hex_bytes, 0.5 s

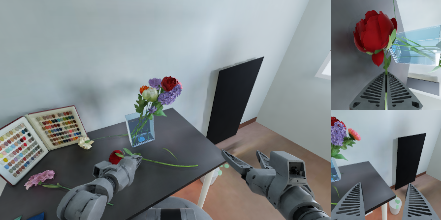R 281 405 332, 1 36 93, 100 2 -1, 119. L -124 544 415, 22 54 81, 19 -84 51, 0. Base. Camera 602, 0 54 84, 100 0 0

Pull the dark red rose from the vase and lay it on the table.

8008008008008008000207E574B86E80E8027F0FFF800800800
